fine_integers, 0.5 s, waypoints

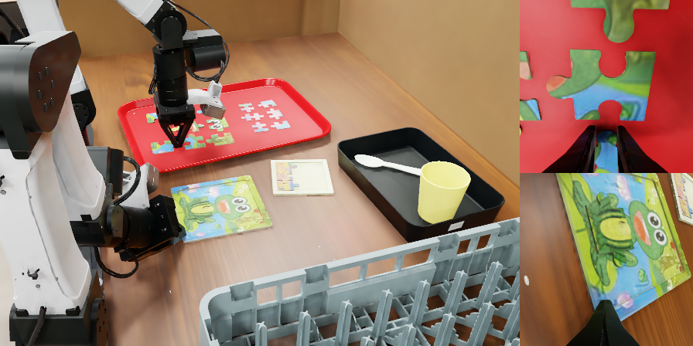R 155 0 18, 64 45 -62, 76 -31 57, 0. L 196 278 18, -1 0 -100, 2 -100 0, 16. Camera 101 -631 570, 23 78 -58, 96 -28 0
15528,-23,1764,20823,17972,13293,0,19553,27775,1787,-31385,-306,95,1604

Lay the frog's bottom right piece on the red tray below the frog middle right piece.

15154,-326,1207,20875,18321,12994,0,21282,27962,5200,-31058,-211,-2712,2406
